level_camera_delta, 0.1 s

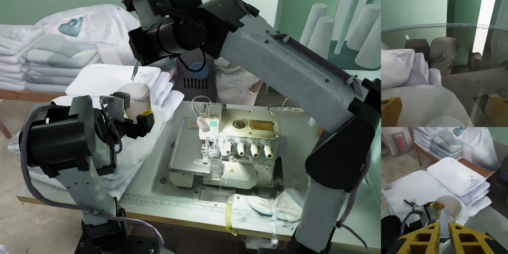R -116 261 538, -55 44 70, 79 0 62, 8. L -187 516 638, 46 5 89, 89 -5 -45, 86. Camera 699, -3 68 73, 100 5 0

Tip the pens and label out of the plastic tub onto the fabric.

R500500500500500500492 L502504501501500505493
